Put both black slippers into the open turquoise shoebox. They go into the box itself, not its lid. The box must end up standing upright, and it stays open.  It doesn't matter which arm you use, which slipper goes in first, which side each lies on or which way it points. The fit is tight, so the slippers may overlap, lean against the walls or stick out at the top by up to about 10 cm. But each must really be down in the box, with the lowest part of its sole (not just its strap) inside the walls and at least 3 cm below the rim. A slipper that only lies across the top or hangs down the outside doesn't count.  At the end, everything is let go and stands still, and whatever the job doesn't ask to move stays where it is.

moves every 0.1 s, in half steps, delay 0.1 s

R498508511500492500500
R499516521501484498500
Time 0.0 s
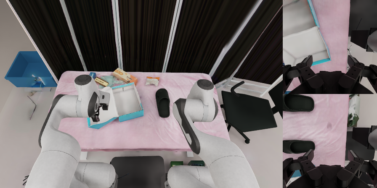C557 R570721353501600501498501400085e564635235 L441720357501600501499501400085e440636238

R497530538499470497494
R493546552499458494494
R492558564495450492491
R493566569495446492500
R496566573494446491493
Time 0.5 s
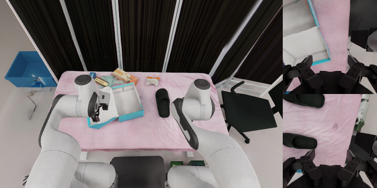C557 R568725359503600504518503402077e565633240 L441720357501600501499501400085e440636238

R496562576495446492500
R498560577497446491493
R497558579498444492500
R496558576498444492493
R496558576498444492500
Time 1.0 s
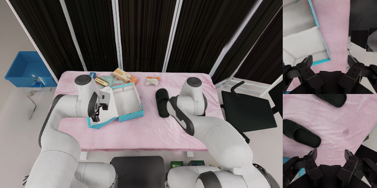C557 R567735372505600506550503413068e567629257 L441720357501600501499501400085e440636238

R496558576499444490492
R496560576501444491500
R496560576501446491493
R496562576501446491500
R496562576501446491493
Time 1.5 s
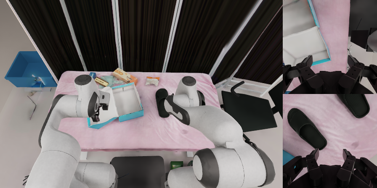C557 R566744384506599510576503435058e567627272 L441720357501600501499501400085e440636238

R496562576502444494500
R496562576502444494493
R495562578502444494500
R492562578502446497493
R490560575502450497500
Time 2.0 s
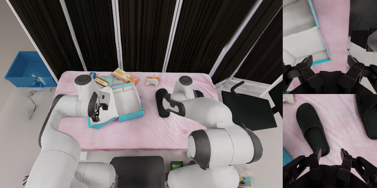C557 R565753396505599515594500465049e566629287 L441720357501600501499502400085e440636238

R489550557501464498500
R489544550500470500500
R489538543501474503500
R488532540501474503500
R489528536501478503500
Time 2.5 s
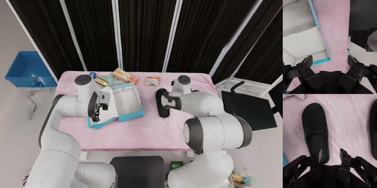C557 R565760404503598518599499486046e564632298 L441720357501600501499502400085e440636238

R491526530501482503500
R493524526501486503494
R494524525501486503494
R494524525501486503495
R495526526501486503500
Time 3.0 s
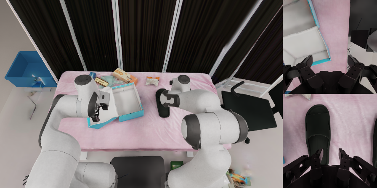C557 R564763409501598519600499499040e564634303 L441720357501600501499502400085e440636238

R496524521501490503500
R496520517501494503500
R497516512
R496512509
R496512507
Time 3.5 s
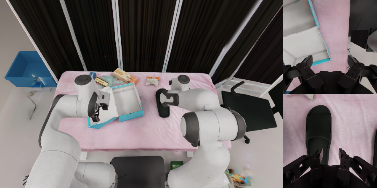C557 R564764411501598520600499504040e564635306 L441720357501600501499502400085e440636238

R496512507
R498510506
R500510504
R500506504
hold
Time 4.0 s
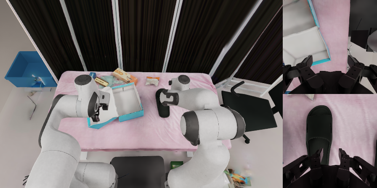C557 R563766412499598520600500504040e564636307 L441720357501600501499502400085e440636238

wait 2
R499496497
R499496497
R499496497
R499496497
R499496497
R499496497
R499498497
R499498497
R499498497
R499498497
R500498496
R499498497
R500498496
R500498496
R500498496
R500500496
R500500496
R500500496
R500500496
hold
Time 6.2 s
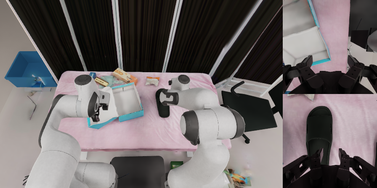C557 R563766412499598520600500504040e564636307 L441720357501600501499502400085e440636238

hold
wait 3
R500516504
R498532506
R497562515
R495588523
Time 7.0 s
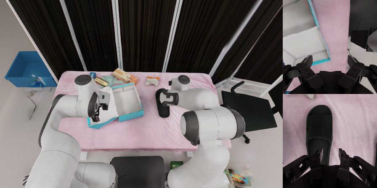C557 R563766411499598519600500504040e564637308 L441720357501600501499502400085e440636238

R494582527
R494588532
R495586537
R496572540
R497562538
